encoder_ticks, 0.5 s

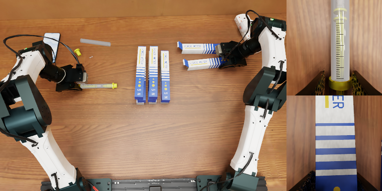R joints -17 160 148 -87 -29 -115, 489 -316 16, 1 50 -87, 100 8 6, 41. L joints 16 131 95 -62 24 109, 400 297 17, 0 -42 -91, -100 1 0, 30. Camera 68 26 801, 34 0 -94, -3 -100 -1
1859,3868,3735,1059,1723,741,41,2233,3539,3134,1342,2317,3287,30

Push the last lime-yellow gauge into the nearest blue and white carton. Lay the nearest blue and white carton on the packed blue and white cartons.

1858,3865,3737,1055,1727,742,36,2233,3539,3137,1342,2316,3287,24
